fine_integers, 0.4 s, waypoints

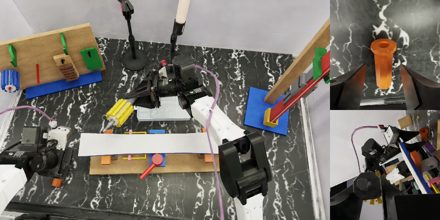R 399 89 203, -9 98 -19, -35 -21 -91, 22. L 191 317 36, 27 -4 -96, -14 -99 0, 52. Camera 57 -41 893, 41 3 -91, 10 -100 1
39924,8868,20302,-17568,2507,3349,2213,19052,31716,3566,30872,-2137,4296,5196

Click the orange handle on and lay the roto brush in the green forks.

39926,8870,20297,-17568,2513,3353,0,20219,31564,2155,30775,-1975,4867,5214
